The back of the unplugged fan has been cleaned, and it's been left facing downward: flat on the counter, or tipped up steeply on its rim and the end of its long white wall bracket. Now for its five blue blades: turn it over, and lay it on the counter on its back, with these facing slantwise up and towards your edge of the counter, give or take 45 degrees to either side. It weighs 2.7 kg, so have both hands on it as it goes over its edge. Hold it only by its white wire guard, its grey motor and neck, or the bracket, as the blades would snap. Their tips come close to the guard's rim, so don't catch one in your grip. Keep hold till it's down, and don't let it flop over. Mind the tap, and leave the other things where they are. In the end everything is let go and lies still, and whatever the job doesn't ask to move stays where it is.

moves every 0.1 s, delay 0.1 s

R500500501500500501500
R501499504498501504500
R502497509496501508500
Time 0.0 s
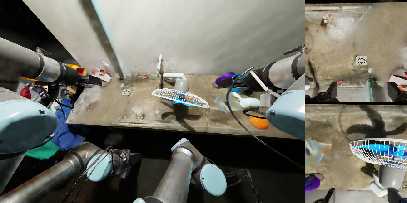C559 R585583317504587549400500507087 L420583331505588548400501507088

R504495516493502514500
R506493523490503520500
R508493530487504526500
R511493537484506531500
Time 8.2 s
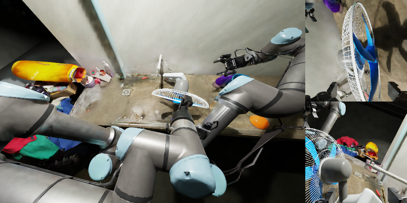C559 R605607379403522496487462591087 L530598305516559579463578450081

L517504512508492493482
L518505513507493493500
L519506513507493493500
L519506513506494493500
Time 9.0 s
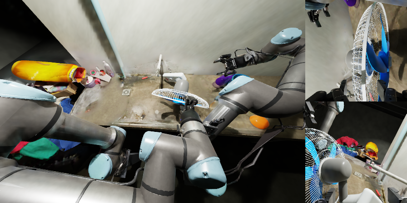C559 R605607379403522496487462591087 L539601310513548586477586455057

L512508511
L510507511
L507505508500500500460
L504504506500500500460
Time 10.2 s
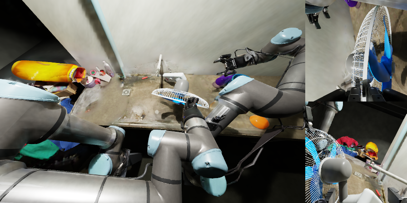C559 R605607379403522496487462591087 L543604314514548587478587456011

L500500500500500501490
hold
hold
hold
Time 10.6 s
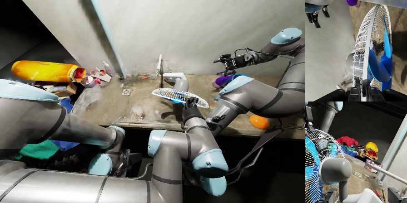C559 R605607379403522496487462591087 L543604314513548587477587456011

hold
L497496501499499496490
L494491502498497493490
L491486504498495490490
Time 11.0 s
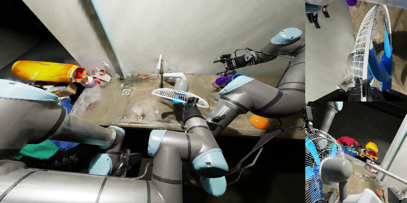C559 R605607379403522496487462591087 L543604314513548587477587455011

L489482505498494488490
R496501499 L486485501498495488490
R492502499 L484489497499496488491
R488503499501500501500 L483493494500497489491
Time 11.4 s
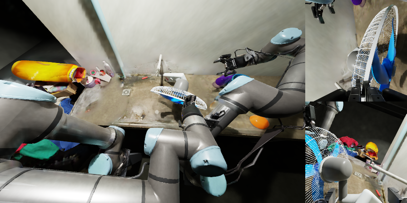C559 R605607379403522496487462591087 L541601315513549586486587453010

R486503499 L483497492501498490491
R486503499 L484498491501498491490
R487503499501501500500 L485498492502498492490
R490503500 L488498493501499493490
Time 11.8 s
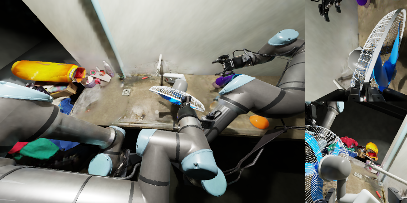C559 R602608379402522496487461591087 L537601313515548586494588453011

R490503500 L489498494501499494490
R491502500501501500500 L490499494501500495490
R491502500 L491499495501500495490
R491502499 L491499495501500495490
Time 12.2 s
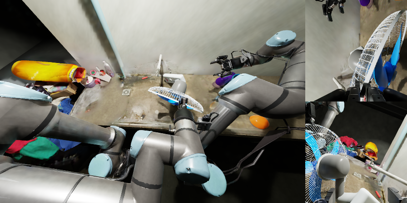C559 R599608379402522497488461591087 L534601312516547587498588453012

R491502499 L492499495501500496490
R492502499 L492499496501499496490
R493502500 L493499496501499496490
R493502500 L494499496501500496490
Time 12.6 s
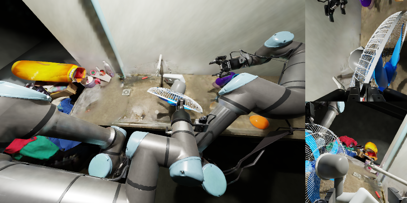C559 R597609378402522497488460591087 L532601311518546587500588453012

R494502500501500501500 L494499497501500496490
R494501500 L495498497501500497490
R495501500 L496498497501500497490
R495501500 L496498498
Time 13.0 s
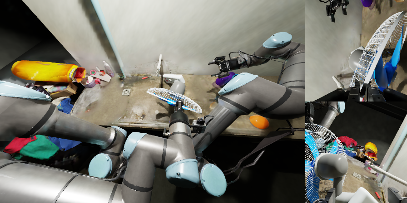C559 R596609378402521497489460591087 L530602310518545587502589454012

R496501500 L496498498
R496501500 L496498498
R496501500 L497498498500500497490
R496501500 L497498498
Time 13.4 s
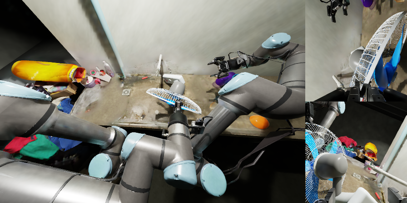C559 R595610378402521497489459591087 L529602309519545587503589454012

R496501500 L497498498500500497490
R496501500 L497498498501500497490
R496500500 L497498498
R496500500 L497498498
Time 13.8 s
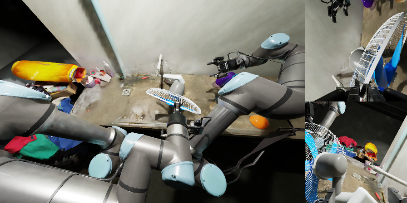C559 R594610378402521497489459591087 L528602309519545587504589454012

R496500500 L497498498
R497500500 L498498498
R498500500 L498498499
L499498499
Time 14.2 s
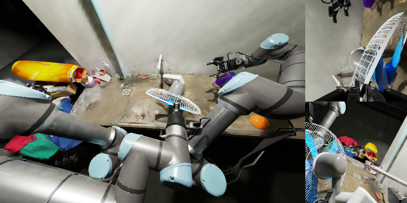C559 R594610378402521497489459591087 L528602309519544588505589454012

L500498500
L500497500
L500497500
L500498500
hold
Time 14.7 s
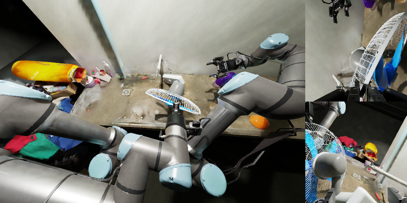C559 R593610378402521497489459591087 L527602308520544588505589455012

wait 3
R500501500500501500500
R498504501497502500500
R496508502493504501500
R494513503487505501500
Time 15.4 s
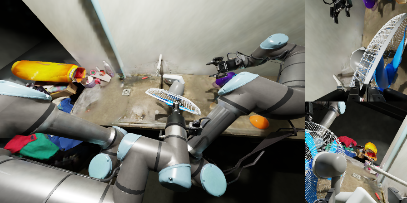C559 R593610378402521498489460591087 L527602308520543588506589455012

R492519504481507502500
R489524504475509503500
R485529504470510504500
R482533504466511505500
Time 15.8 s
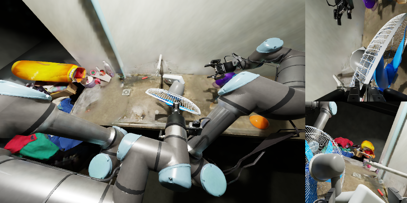C559 R591615379402519500495473596087 L527602308520543588506589455012

R479537503462512506500
R477540502459513507500
R475543500456514508500
R473544498454514508500
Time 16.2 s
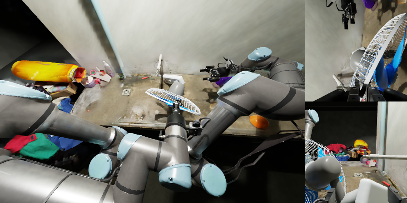C559 R587623380401515505506504600087 L527602308520544588506589455012

R471545496452513509500
R469545494451513510500
R468544492451512511500
R467543490452512511500
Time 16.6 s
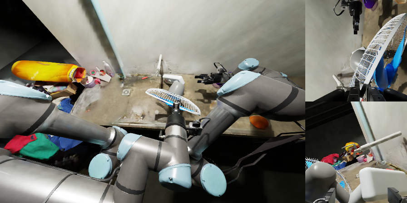C559 R580634379401510511515542589087 L527602308520544588506589455012

R467541489454511511500
R468538488456510511500
R470535487459509511500
R472531487462508510500
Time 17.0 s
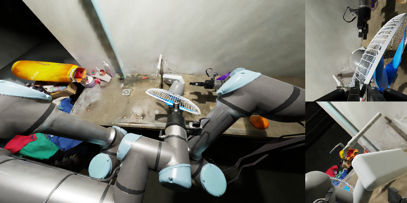C559 R572644377402507518517574565087 L527602308520544588505589455012

R475527487467507509500
R478523488472506508500
R482518490477505507500
R487513493484504505500
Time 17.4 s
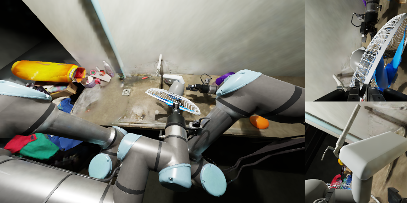C559 R566651374403504522513591540087 L527602308520544588505589455012

R492508495489502503500
R495505497494501502500
R497502499497500501500
hold
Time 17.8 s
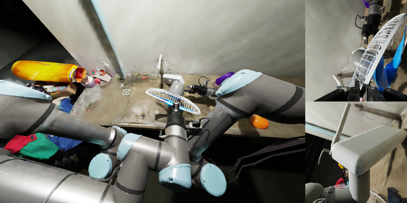C559 R563653372403503524511595529087 L527602308520544588505589455012

hold
hold
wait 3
R495502501500500503484
R489502503500500505484
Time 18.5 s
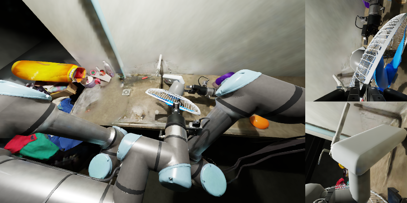C559 R563653372403503524510595528087 L527602308520544588506589455012

R484502504501500507484
R480502506501500509490
R482501505501500508493
R481500505501500507500
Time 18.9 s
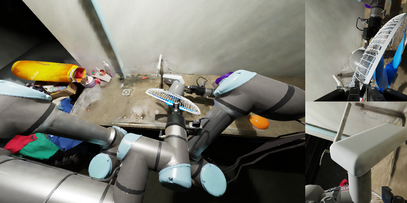C559 R559654373403498524505596529071 L527602308520544588506589455012

R480500505501500506500
R479499505501500505500
R478499506501500505500
R477499506500500504500
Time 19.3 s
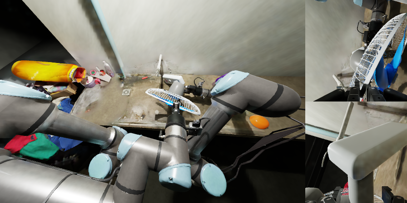C559 R555654375403492524500596530071 L527602308520544588506589455012

R477498506
R477498506
R480498505
R481498504
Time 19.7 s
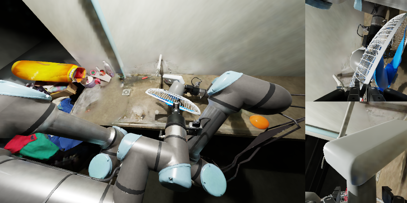C559 R549653376403490524497595530071 L527602308520544588506589455012

R483498504
R488499503501500500460
R492499502501500500460
R495499501501500500460
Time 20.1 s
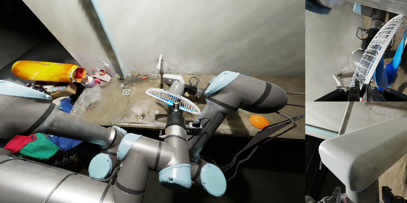C559 R545653377403489523497595530071 L527602308520544588506589455012

R498500500
R499499499500500500460
R499499499500500499460
R499499499500500499460
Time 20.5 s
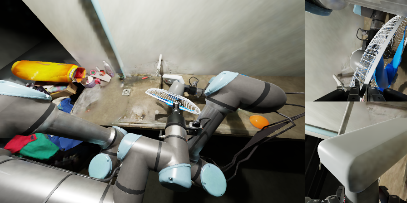C559 R545653377403489524497595530062 L527602308520543588506589455012

hold
hold
hold
hold
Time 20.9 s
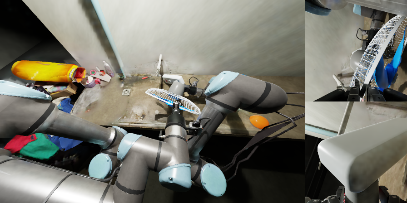C559 R544653377403490524498595530062 L527602308520543588506589455012

R503494500499500498490 L500496502499502501490
R506490502498500496490 L500491505499504503490
R510485503498500494490 L499487507498507505490
R513482504498500493490 L499485509498508506490
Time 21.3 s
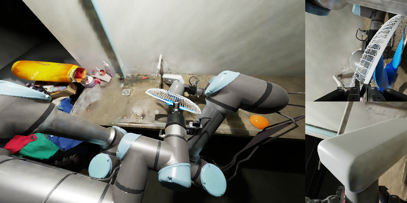C559 R545652378403491524499596529062 L527601309521544587504589454012

R511484503498500494490 L499488507498507505490
R514487504499500492490 L498495507499507503490
R516490505499500490490 L496501507500507501492
R519492507500501488490 L495507508501508499492
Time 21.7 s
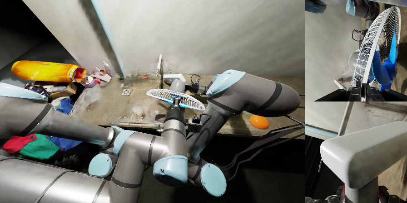C559 R547649379403497524504596528062 L527598311525546585498588453008

R520493507500501488490 L494509508501507499493
R521493507500501487490 L493511509501507497493
R522493507500502486490 L493511510501507496493
R523493507500502485490 L492512511501507494492
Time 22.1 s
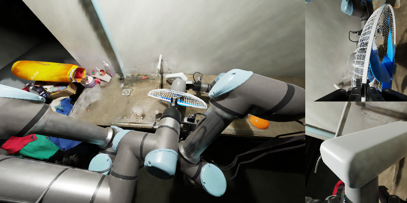C559 R552648380403507524514595527062 L526599313531545584497589454008

R521494507500502486490 L492512511501507494492
R521493507499503486490 L491512513500506492492
R522493506498504485490 L489511514499506491492
R522493506498505485490 L488511516498506489492
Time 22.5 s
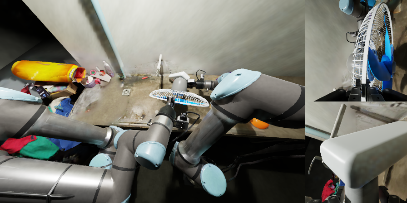C559 R557648382405518526525593526062 L525601315538542582500589454009

R520493505498505487490 L489510514498505491492
R518493504497505488490 L488510515498506490492
R517493504497505488490 L488509515497506491491
R517493504496506488490 L487509517497506490491
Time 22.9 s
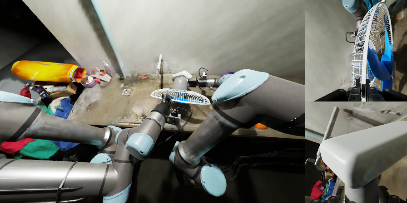C559 R562647383409530529537590523062 L522603319545540580507588452009

R516492503496506488490 L486508517496506490491
R515492503496506488490 L486508518496506490491
R514492502496507489490 L486507518495506490491
R513492501495507489490 L486506518495507491491
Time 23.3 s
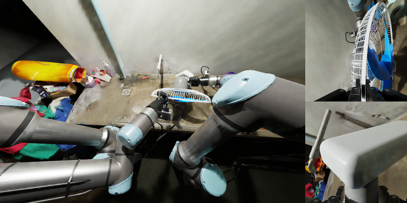C559 R566646384414540531546587518062 L519604323553538576512585449009

R513492501495507490490 L486506518495507491491
R511492501496506492490 L488505515495506493491
R510492500496506492490 L489505515495506493491
R509492500495506492490 L489505516495506493491
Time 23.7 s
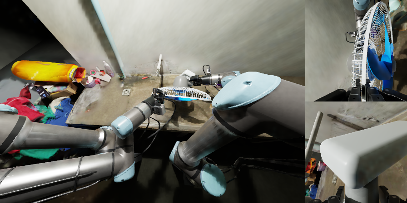C559 R569646384419548533554583511062 L515605328559536572517582445009

R509492500495506492490 L488505517494506493491
R509492500495506491490 L488505518494506493491
R507492500495505493490 L489504516494506494491
R507493500495505493490 L490505516494506494491
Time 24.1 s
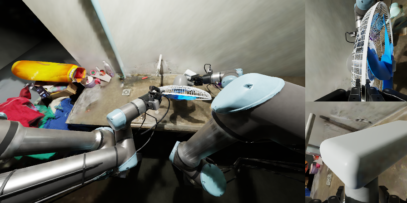C559 R571645383424555534560580505062 L512606332565536567519578440009

R506494500495505493490 L490506516494505494491
R506495500496505493490 L491507515494505494491
R506495500496505493490 L491508515495505494491
R505495500496505494490 L492508514495505494491
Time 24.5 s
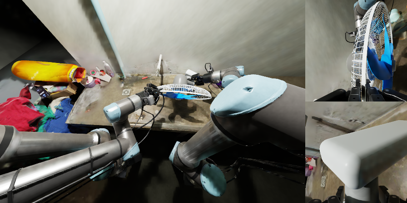C559 R573645383429561534565576498062 L510606336570535563521573435010

R505495500497504494490 L492507513495505495491
R503495500497504495490 L494506510496504496491
R503496500498503496490 L495506509497503496491
R502496500498503496490 L496506508497503497491
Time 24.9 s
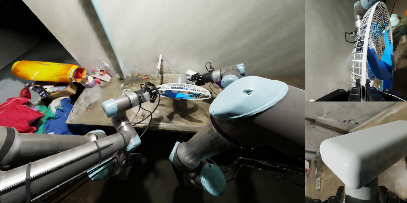C559 R574645383433566534568573493062 L508608339573534559522570432010

R502496500498503497490 L496507507497503497491
R502497501498502497490 L497506507497503497491
R502497501499502497490 L497506506497502497491
R502497501499502497490 L497506505497502498491
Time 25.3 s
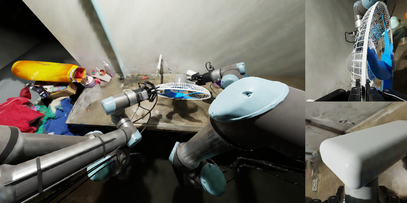C559 R575645383436569534570570490062 L507609341575533557523568430010

R501497501499502498490 L498506505498502498491
R501497500499502498490 L498505505498502498491
R501497500 L498505504498502498491
R501497500499501498490 L499504503
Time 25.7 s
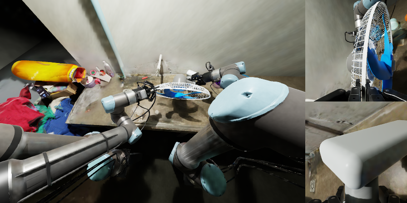C559 R576645383438571534572569488062 L506610343577533555523566428010

R501497500 L499504503
R501497501 L499504503
R501497501500501498490 L500504503499501499491
R501497501 L500503503
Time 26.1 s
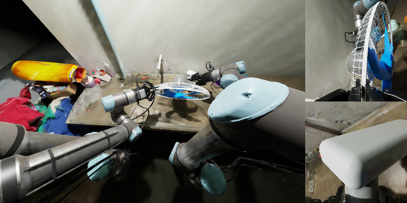C559 R576645382439572533572568487062 L505611343578532554523565428009

R501497501500501499490 L500503502498501499491
R500497501500501499490 L500503502
R500497500499501499490 L499503502498502499491
R500498500 L499504502
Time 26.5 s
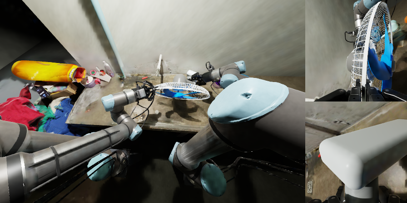C559 R576645382440573533573567486062 L505611344578532553523564427009

R500498500499501499490 L499504502
R501498500 L500504502499501499491
R501498500500501498490 L500504502
R501497501 L500503502
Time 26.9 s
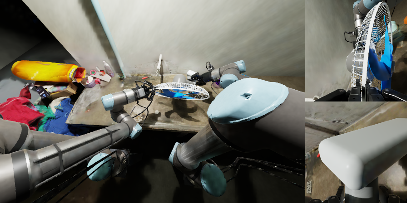C559 R576646382440573533573566485062 L505612345579532552523563426009

R500497501 L500502501
R500497501
R500497501
R500497500
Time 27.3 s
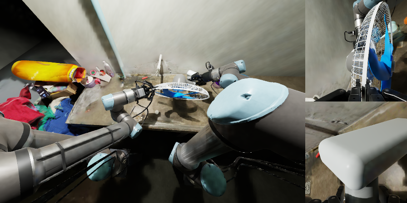C559 R576646382441574533574565484061 L504612345579532552523563426009

R500497500
R500497500
R500497501
R500497501
R500497501
R500497501
R500497501
R500497501
R500497501 L501501500500501500540
R500497501 L501501500500501500540
R500498501 L501501500500501500540
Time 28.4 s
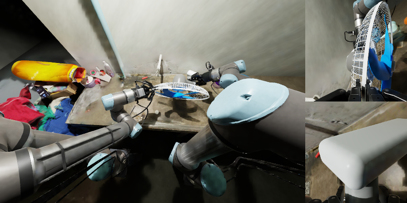C559 R576646382442574533574565484061 L504612345579532552524563426009

R500498501 L501501499500501500540
R500498501 L500501500500500500537
R500498501 L500501500500500500522
R500498501 L500501500500500500508
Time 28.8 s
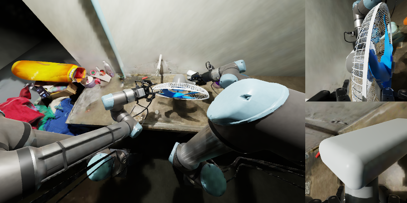C559 R576645382442574533574565484061 L505612345580532551523563426049

R500498501 L500501500499500500507
R500498501
hold
hold
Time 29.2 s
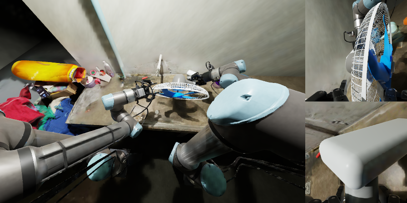C559 R576645382442574533574565484061 L505613345580532551523562425056

hold
hold
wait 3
L502496496501499502500
L503492492502499505500
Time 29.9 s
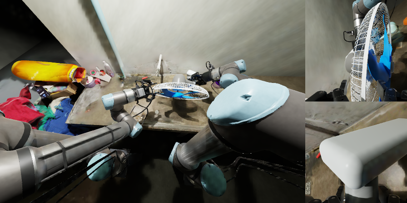C559 R576645383442574533574565484061 L505613345580532551523562425056

L504488489502498508500
L505487486503498510500
L505486485503498510500
L507487485503497511500
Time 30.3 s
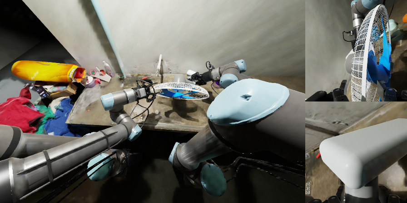C559 R576645383442574533574565485061 L506610343577535553521564426056

L509487485502497511500
L511487486502497511500
L513486486502497511500
L513487487503497511500
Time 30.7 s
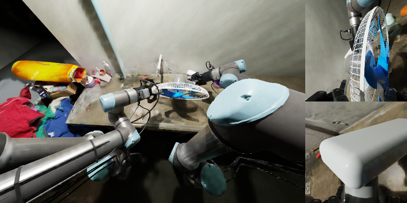C559 R576645383442574533574565484061 L508607339572541556517568428056

L514488488502497511500
L516488489502497511500
L517488490502496512500
L518488490502496512500
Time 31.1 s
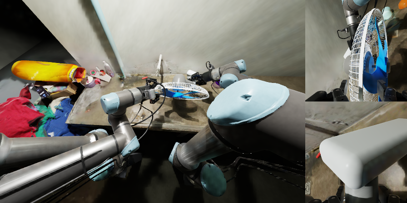C559 R576645382442574533574565484061 L511603336567546558512570430056

L518489491501496511500
L519491492501496511500
L520492493501496511500
L522493494501496511500
